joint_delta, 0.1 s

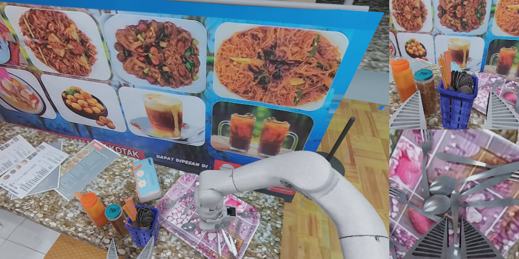R joints 52 -6 -125 -94 -86 56 4, 457 10 32, 17 -1 -98, -98 7 -17, 22. L joints 128 -4 -8 -163 -6 16 -5, 336 270 199, 93 3 -37, 4 -100 1, 119. Camera 20 46 1029, 71 1 -70, -1 -100 -3

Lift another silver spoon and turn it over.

R492502496505498497503501
